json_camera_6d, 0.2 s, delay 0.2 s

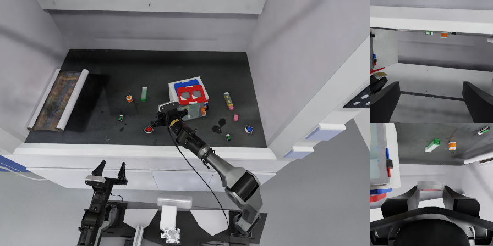R -95 -55 903, -45 -48 76, -88 35 -31, 37. L -312 181 877, 13 -81 57, -99 -8 11, 86. Camera 940, 1 -51 -86
{"right": {"position": [-0.095, -0.055, 0.903], "rotation": [0.121, 0.806, 0.579, -0.885, 0.352, -0.305], "gripper": 0.037}, "left": {"position": [-0.312, 0.181, 0.877], "rotation": [0.046, 0.578, 0.815, -0.990, -0.082, 0.115], "gripper": 0.086}}

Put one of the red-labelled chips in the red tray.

{"right": {"position": [-0.040, -0.124, 0.879], "rotation": [0.098, 0.824, 0.558, -0.948, 0.248, -0.199], "gripper": 0.000}, "left": {"position": [-0.311, 0.181, 0.877], "rotation": [0.047, 0.578, 0.815, -0.990, -0.082, 0.115], "gripper": 0.086}}
